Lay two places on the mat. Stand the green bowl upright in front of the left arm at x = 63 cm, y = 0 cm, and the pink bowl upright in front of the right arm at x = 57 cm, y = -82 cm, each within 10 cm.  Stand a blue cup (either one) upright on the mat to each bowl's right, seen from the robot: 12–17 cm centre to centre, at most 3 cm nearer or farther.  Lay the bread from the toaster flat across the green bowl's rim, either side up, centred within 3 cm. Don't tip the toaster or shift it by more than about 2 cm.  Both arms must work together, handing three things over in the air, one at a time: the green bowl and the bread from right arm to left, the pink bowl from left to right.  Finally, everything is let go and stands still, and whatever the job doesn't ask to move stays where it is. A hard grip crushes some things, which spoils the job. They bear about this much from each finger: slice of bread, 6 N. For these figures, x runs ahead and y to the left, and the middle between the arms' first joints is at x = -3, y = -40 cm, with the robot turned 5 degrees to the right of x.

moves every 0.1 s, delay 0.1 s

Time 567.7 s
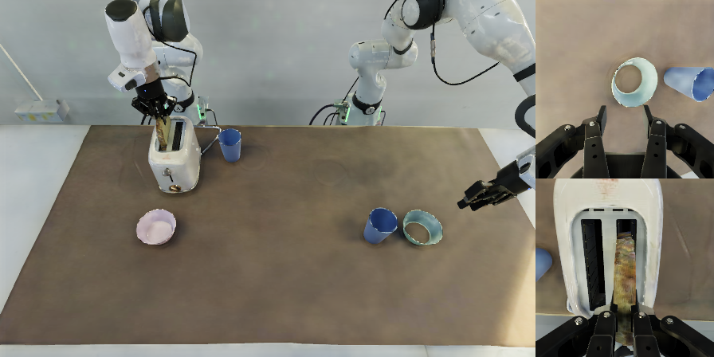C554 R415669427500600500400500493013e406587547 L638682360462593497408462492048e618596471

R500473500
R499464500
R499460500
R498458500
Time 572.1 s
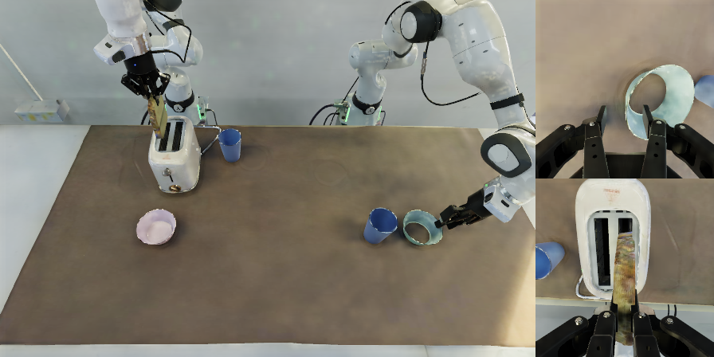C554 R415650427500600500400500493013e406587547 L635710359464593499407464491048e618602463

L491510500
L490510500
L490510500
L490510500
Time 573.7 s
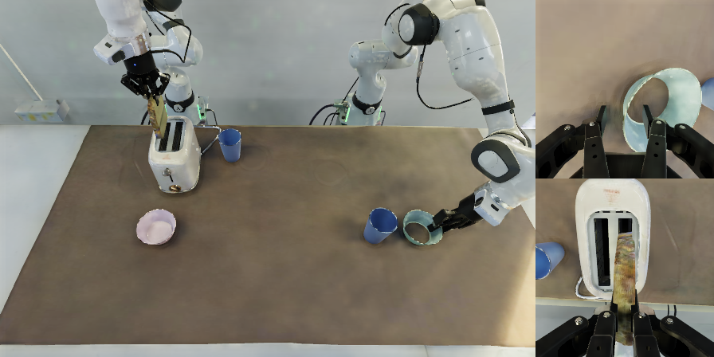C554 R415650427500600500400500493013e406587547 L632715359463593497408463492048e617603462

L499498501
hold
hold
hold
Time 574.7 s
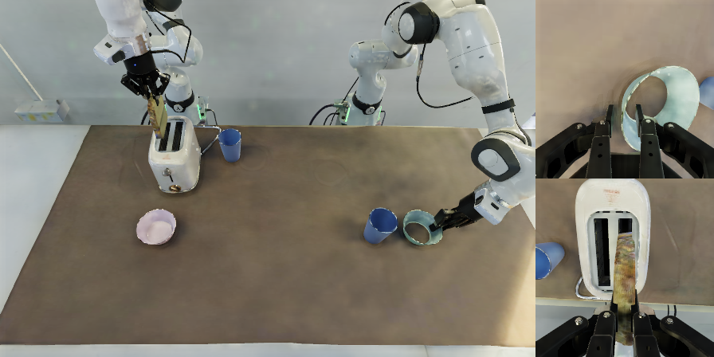C554 R415650427500600500400500493013e406587547 L632714359463593497408462492022e617602462

L500500500500500500486
L500500500500500500494
hold
hold
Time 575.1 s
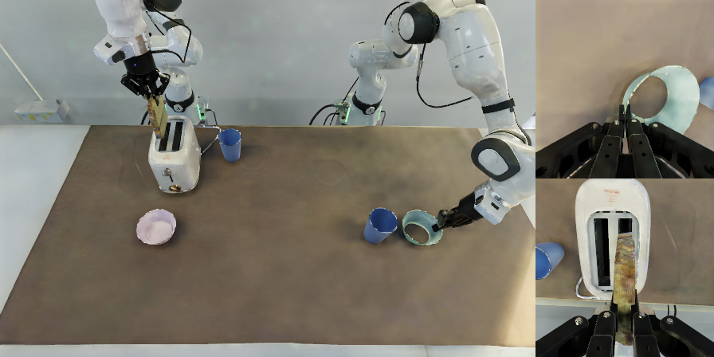C554 R415650427500600500400500493013e406587547 L632714359463593497408462493004e617602463

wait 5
L500494500
L500487500
L500480500
L500474500
L500478501
L501484502
L502491502
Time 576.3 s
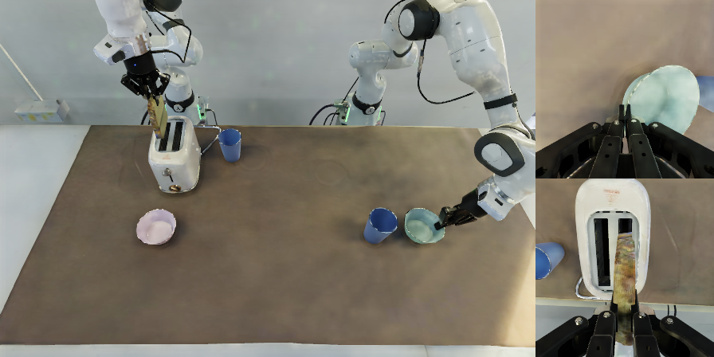C554 R415650427500600500400500493013e406587547 L631709359462592495408462494004e617600464

L503495502
L503496502
L503496502
L503496501
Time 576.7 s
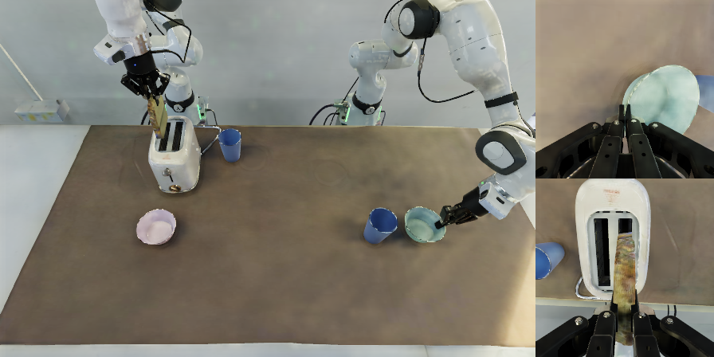C554 R415650427500600500400500493013e406587547 L631708359461592496408461493004e617600465

L503497500
L503497500
L502499500
hold
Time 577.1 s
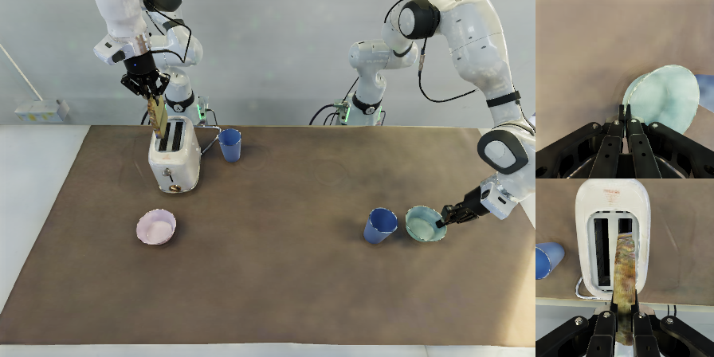C554 R415650427500600500400500493013e406587547 L632707359462593497408462492004e617600465

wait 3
L500504500
L500506500
L500509500
L500511500
L499513500
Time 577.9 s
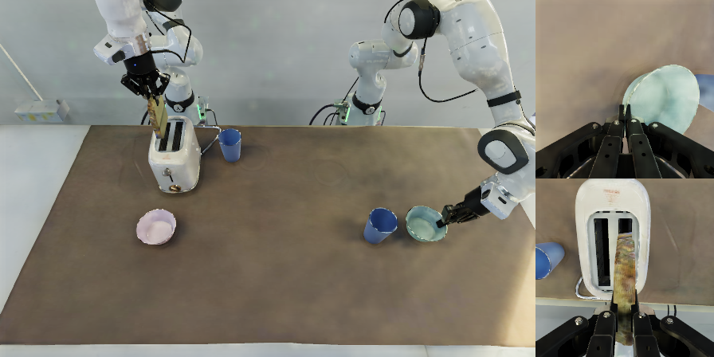C554 R415650427500600500400500493013e406587547 L632707359463593497408462492004e617600465

L500515500
L500516500
L500516499
L500513498
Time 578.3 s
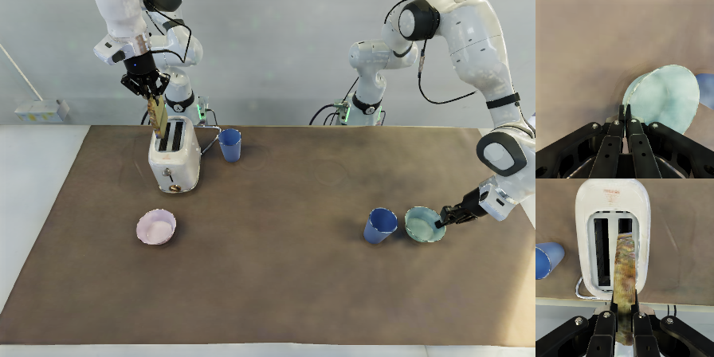C554 R415650427500600500400500493013e406587547 L632710360462593499408462492004e617601464

L500510497
L500508497
L500507496
L499507497
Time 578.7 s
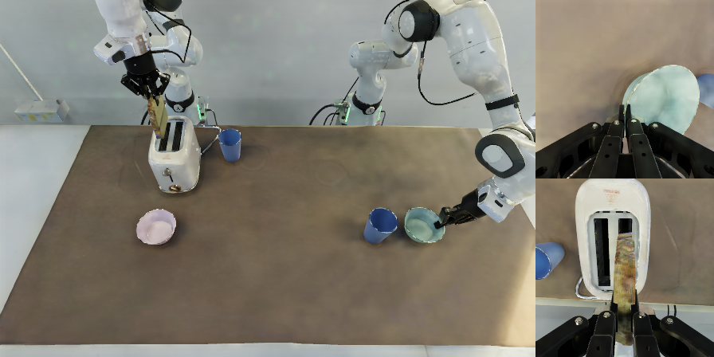C554 R415650427500600500400500493013e406587547 L632711360463593499408463491004e617601464

L498505498
L498503499
L498500499
L498499499
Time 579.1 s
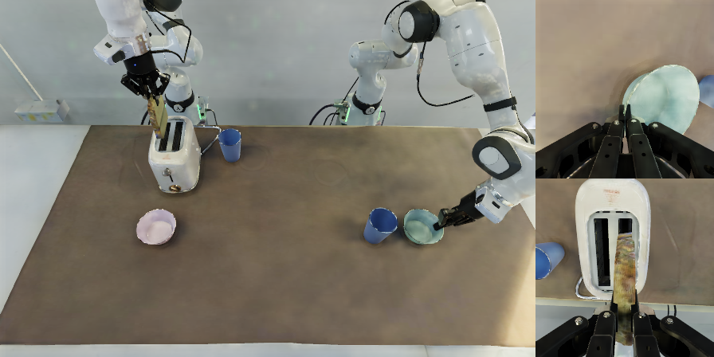C554 R415650427500600500400500493013e406587547 L632713360464593498407464493004e617601463

L498498498
L499498499
hold
hold
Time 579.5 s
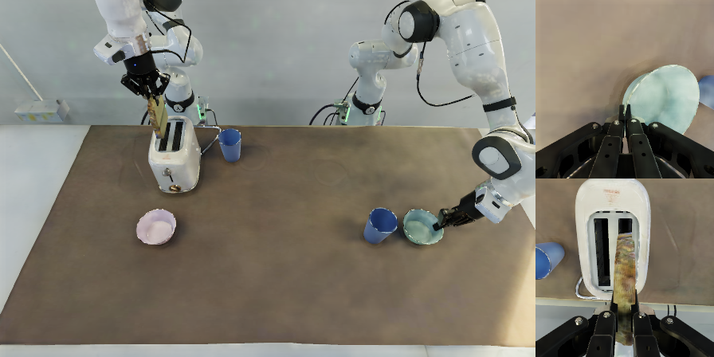C554 R415650427500600500400500493013e406587547 L632713359463593497407463493004e617601463

hold
hold
R510498497500500496500 L501499500500500500540
R520496494500500492500 L501498500500500500540
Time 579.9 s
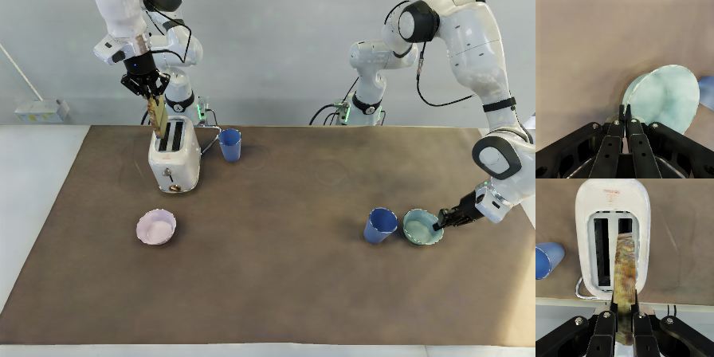C554 R415650427500600500400500493013e406587547 L632713359463593497408463492004e617601463

R532494490501500487500 L504491500500500500540
R540491486502500484500 L506484501500500500540
R545490482502499482500 L509473502500500500540
R547489479503499481500 L511463504501500500540
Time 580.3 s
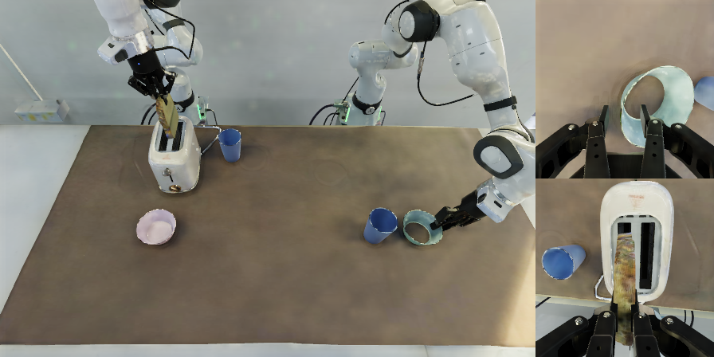C554 R425648426514599498401514494013e405587546 L633710359463593496408463492055e617601464

R548491476504499480500 L505457508501500503527
R548492475505498480500 L498455512502501506514
R548494474505498480500 L486461516502500510500
R548495474505498480500 L475467518501500513500
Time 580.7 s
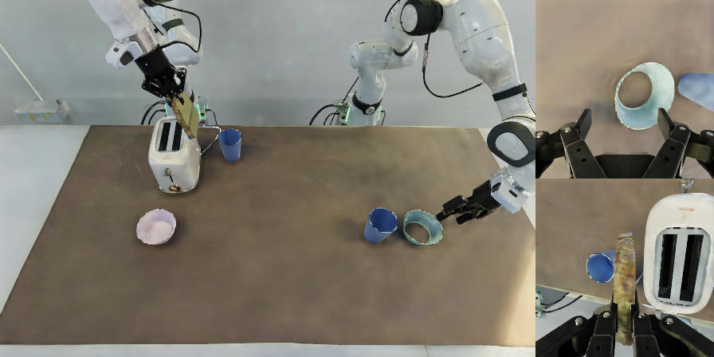C554 R437645422531595499405531494013e404586543 L634700360459591495409459493082e618598468

R549496474505498481500 L467473518501500515500
R549496475504498481500 L463478520500501516500
R549497476504498481500 L461480522500501516500
R549498476504498480500 L461480524500501516500
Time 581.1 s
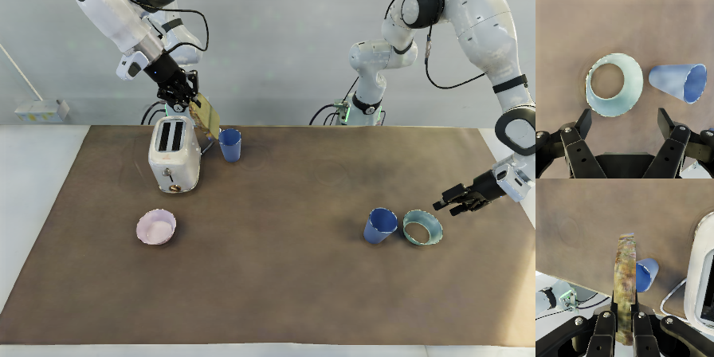C554 R453643417552585501415552494013e403583536 L624691363444583494417444493082e618595472

R549499476504498480500 L461478525500501516500
R549500476505498481500 L461477526500501517500
R550502476505498481500 L461476526500501517500
R551503476504498481500 L462477526500500516500
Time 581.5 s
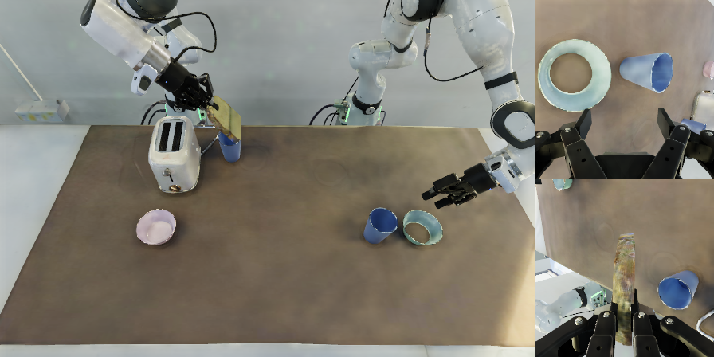C554 R464642413566575502426566494013e402582530 L614686367433574493426433495082e618593476

R551504475504498481500 L462477525500500516500
R551505475504498481500 L462477525500500516500
R551506476504498481500 L462477525500501516500
R551507475504498481500 L462477525500501516500
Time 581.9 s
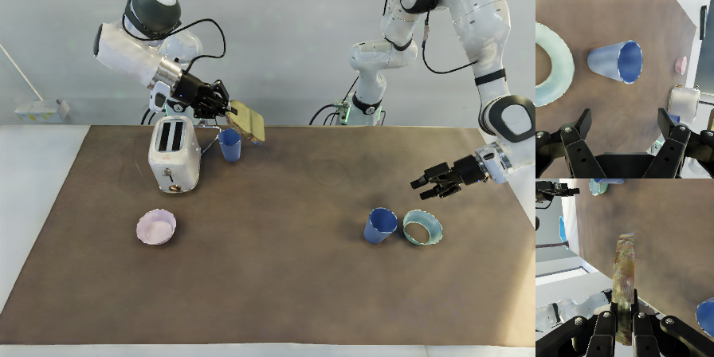C554 R480642408582558504443582495013e403581521 L601679372420560492440420495082e617590481

R552509475504498481500 L462477525500501516500
R552510475504498482500 L463477525500501516500
R552512475503498482500 L463477525500501516500
R553512475503498482500 L463476525500501516500
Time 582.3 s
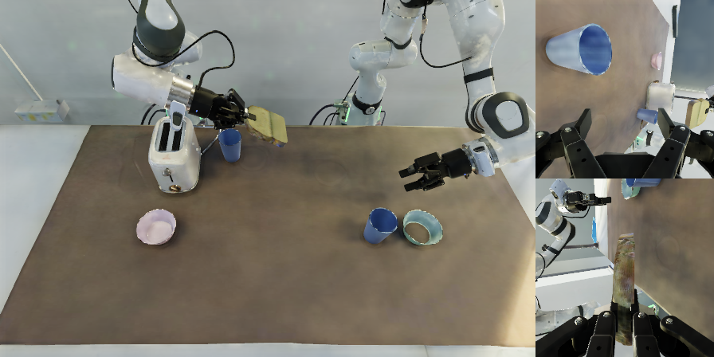C554 R491643404591542505458591496013e405581513 L592673376413548492452412497082e616589484

R552513476503498482500 L463476525500500516500
R551514477503497483500 L463476525500500516500
R547513480503497485500 L463476525500501516500
R543512482503496486500 L463476526500501516500
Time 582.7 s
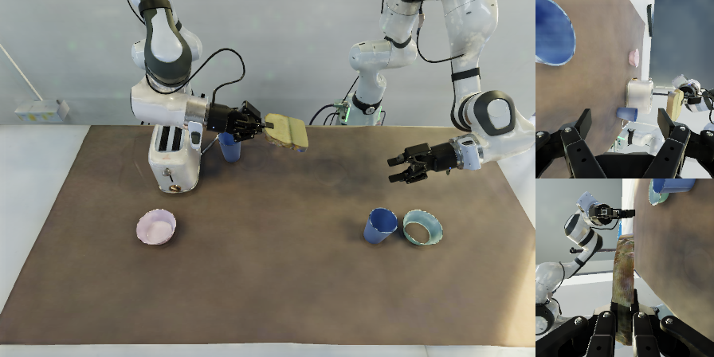C554 R503645398597525504475597497013e409582502 L581667380406533491467406498082e615587487

R538510485503496488500 L463476525500501516500
R534509487503496489500 L463477524500501516500
R531508488502497491500 L462477524500501516500
R528508490502497492500 L462477524500501516500
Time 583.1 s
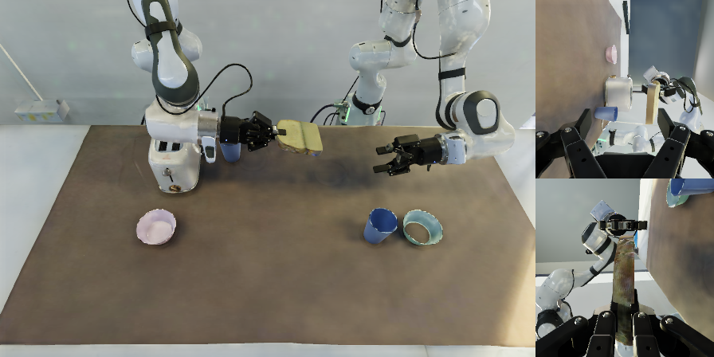C554 R512647394599513505487599498013e413584493 L569660386401514491486401499082e614586490

R526508492502497493500 L460478522499501516500
R524508493502497494500 L459479521499501516500
R522508494502497494500 L460482518500501512500
R522507494502497495500 L462485516501501508500
